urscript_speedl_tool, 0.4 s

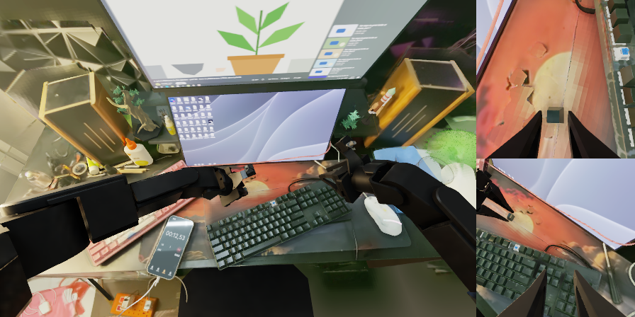R 227 492 246, -43 75 50, 75 0 66, 28. L 11 640 264, 57 80 19, 32 0 -95, 28. Base. Camera 655, -1 86 51, 100 1 0

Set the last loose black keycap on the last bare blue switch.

speedl(in_tool([0.000, 0.000, 0.000, 0.00, 0.00, 0.00]), a=5) # right
rq_move(179) # right
speedl(in_tool([0.003, -0.006, -0.001, 0.01, -0.01, 0.01]), a=5) # left
rq_move(180) # left
set_base([0.000, 0.000, 0.000])
